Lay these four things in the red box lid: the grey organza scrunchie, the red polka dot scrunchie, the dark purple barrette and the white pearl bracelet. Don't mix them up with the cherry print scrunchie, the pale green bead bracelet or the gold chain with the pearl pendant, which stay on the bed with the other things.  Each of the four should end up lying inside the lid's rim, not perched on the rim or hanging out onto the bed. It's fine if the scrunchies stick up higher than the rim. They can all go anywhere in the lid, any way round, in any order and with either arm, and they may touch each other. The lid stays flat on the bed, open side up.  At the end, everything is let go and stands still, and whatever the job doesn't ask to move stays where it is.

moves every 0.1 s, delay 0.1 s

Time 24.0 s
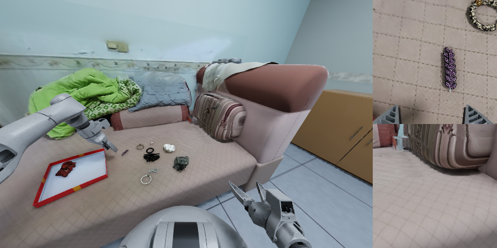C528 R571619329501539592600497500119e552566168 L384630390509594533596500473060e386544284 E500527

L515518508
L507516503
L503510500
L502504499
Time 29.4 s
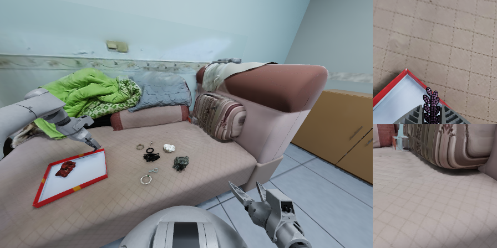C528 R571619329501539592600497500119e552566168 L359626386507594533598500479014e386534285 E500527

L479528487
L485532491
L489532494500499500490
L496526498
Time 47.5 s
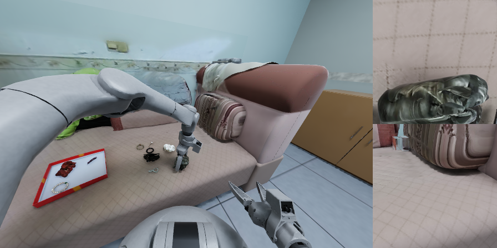C528 R571619329501539592600497500119e552566168 L499644377489599505463500407119e463511319 E500527

L499505500500499500495
L499502500500500500494
L500501500500500500494
L500501500500500500494
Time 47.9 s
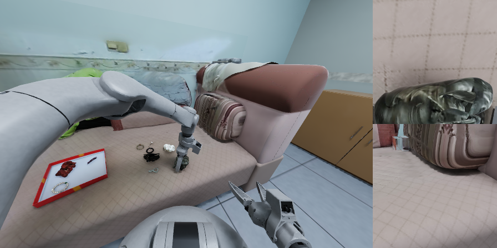C528 R571619329501539592600497500119e552566168 L499646377489599505463500407110e463513319 E500527

L499501500500500500494
L499501499500500500494
L500501499500500500494
L500500499500500500494
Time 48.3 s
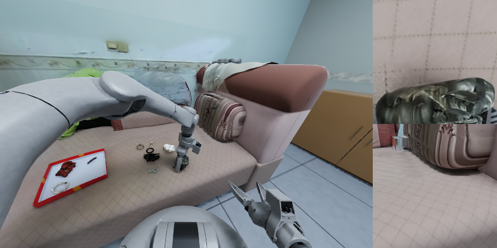C528 R571619329501539592600497500119e552566168 L499646377489599505463500407100e463513319 E500527

L499500500500500500494
L499500500500500501494
L500500500500500501494
L499501499500500500494
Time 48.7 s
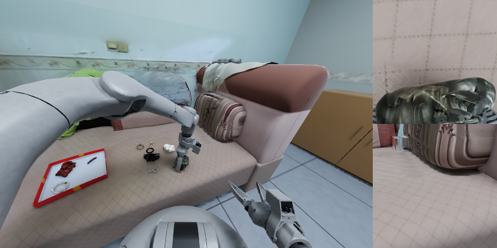C528 R571619329501539592600497500119e552566168 L499646377489599505463500407092e463513319 E500527

L498501499499500500495
L498501499500500500495
L498493499500500500507
L497486499
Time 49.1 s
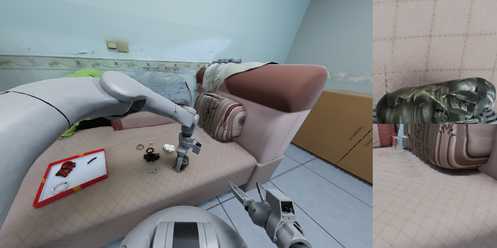C528 R571619329501539592600497500119e552566168 L499646377489599505463500407092e463512319 E500527

L497475500
L498469499
L497468500
L497471500
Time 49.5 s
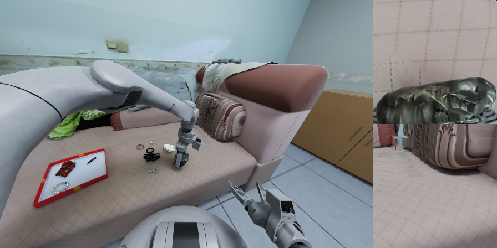C528 R571619329501539592600497500119e552566168 L498637377489599505463500407092e461506317 E500527

L498478499
L499484499
L499492499
L500497499
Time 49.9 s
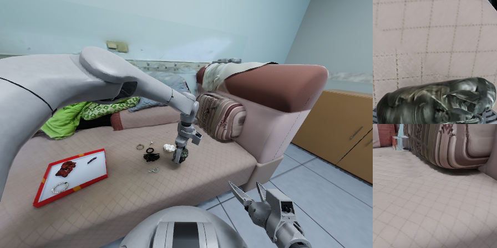C528 R571619329501539592600497500119e552566168 L497629377489599505463501407092e459501316 E500527

L500499498
L500499498
L500499498
L500499498
L500499498
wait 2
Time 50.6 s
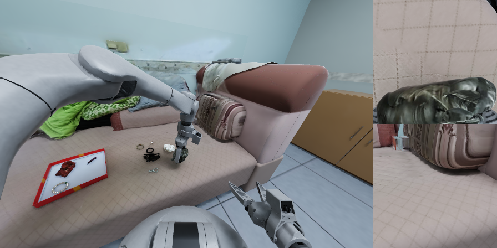C528 R571619329501539592600497500119e552566168 L497629377489599505463500407092e458501316 E500527

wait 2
L490500498
L480499496
L464498496
L455498495
L444497494
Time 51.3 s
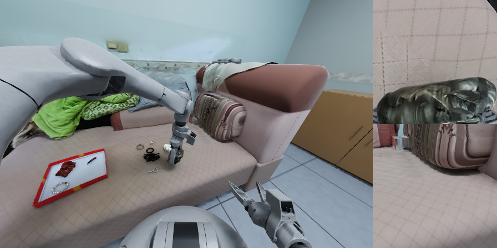C528 R571619329501539592600497500119e552566168 L488628374489599504463499407091e451498315 E500527

L438496493
L435495493
L435495493
L435495492
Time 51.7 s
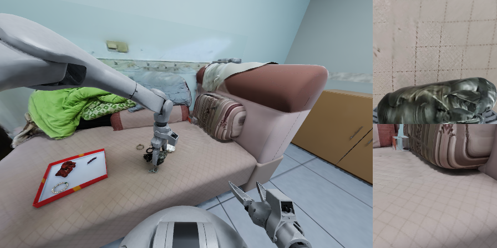C528 R571619329501539592600497500119e552566168 L463628370488599504463499407091e433492310 E500527

L436495492
L437495493e452501475
L437495492e453504473
L436497489
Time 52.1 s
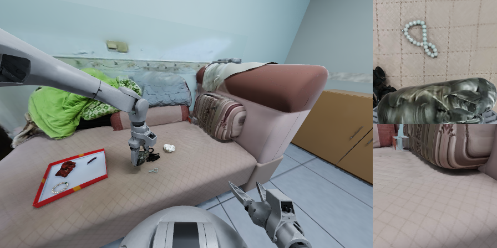C528 R571619329501539592600497500119e552566168 L436626367488599505463500407091e415491301 E500527

L437496490
L437494492
L436494492
L435495492
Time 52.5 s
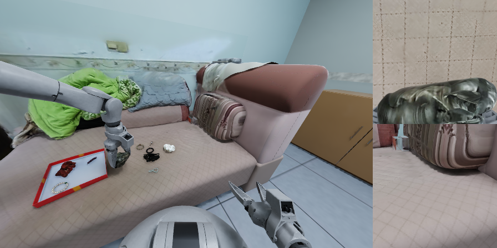C528 R571619329501539592600497500119e552566168 L410626362488599504463499407091e400493290 E500527

L435495492e470519472
L439496493e474521475
L444499491
L451503491
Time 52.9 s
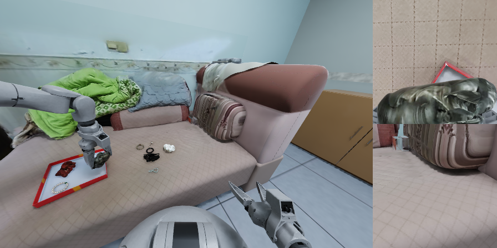C528 R571619329501539592600497500119e552566168 L385624359489599505463500407091e390498280 E500527

L457507492
L465517494
L470526494
L478533493
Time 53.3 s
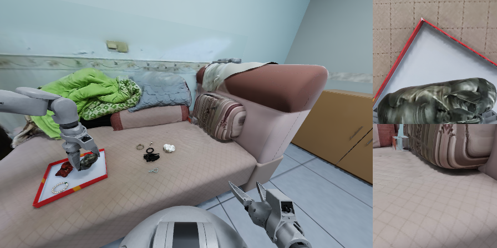C528 R571619329501539592600497500119e552566168 L369627357489599506463501407091e388503278 E500527

L485536494e498520509
L491530496e498518507
L495526492
L497514495499500501522
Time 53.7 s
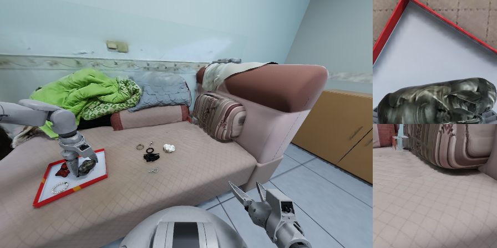C528 R571619329501539592600497500119e552566168 L364639356489599505463501407091e387509282 E500527

L498505498499500501522
L499502500500500501513
hold
hold
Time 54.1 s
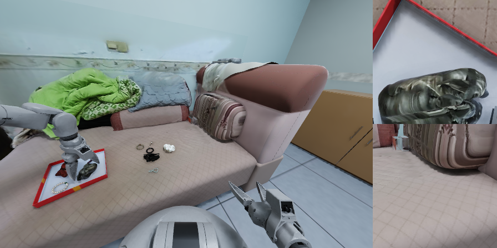C528 R571619329501539592600497500119e552566168 L364641355488599504464500407111e387510282 E500527

L498501500
L498501499
hold
hold
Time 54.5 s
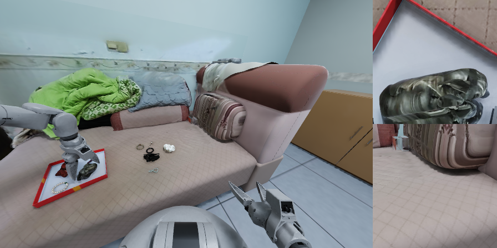C528 R571619329501539592600497500119e552566168 L364641355488599505463500407111e387510282 E500527

hold
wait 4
L500489500
L501478500
L503462500
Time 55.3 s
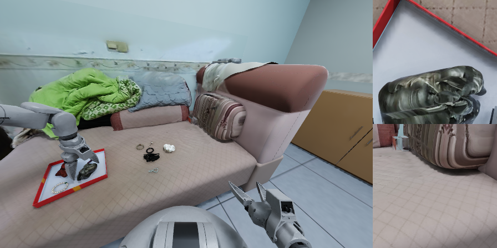C528 R571619329501539592600497500119e552566168 L364639355488599505464500407111e387509281 E500527

L504451500
L514445499
L523445496
L533460495
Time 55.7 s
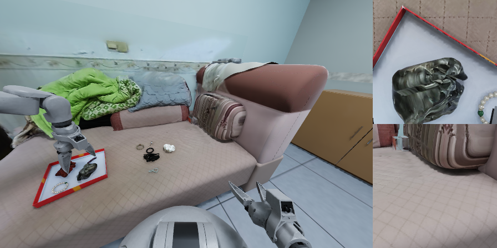C528 R571619329501539592600497500119e552566168 L367621353487599503463498407111e385504273 E500527

L539475494
L531487494e501489490
L521489497e504485496
L510489502
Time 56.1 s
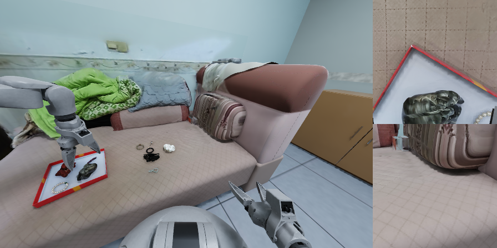C528 R571619329501539592600497500119e552566168 L379613349488599504464499407111e383501266 E500527

L504493503
L501498501
hold
hold
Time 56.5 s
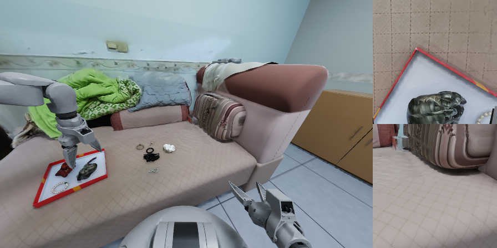C528 R571619329501539592600497500119e552566168 L380611350488599505463500407111e384499266 E500527

hold
hold
hold
hold
hold
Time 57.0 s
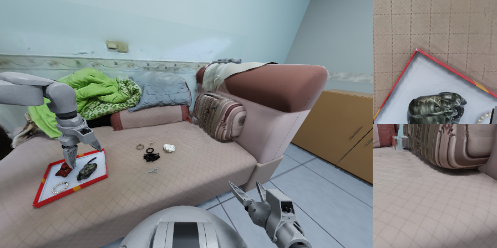C528 R571619329501539592600497500119e552566168 L381611350488599505463500407111e384499266 E500527

hold
hold
hold
hold
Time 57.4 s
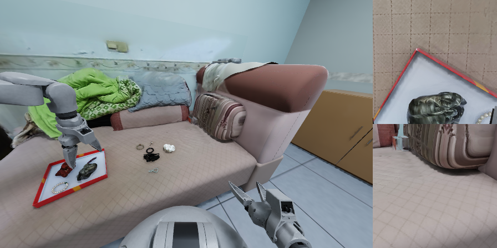C528 R571619329501539592600497500119e552566168 L381611350488599505463500407111e384499266 E500527

hold
hold
hold
hold
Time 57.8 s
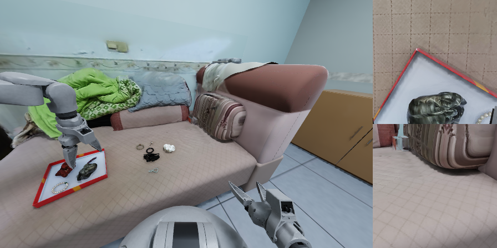C528 R571619329501539592600497500119e552566168 L381611350488599505463500407111e384499266 E500527

done
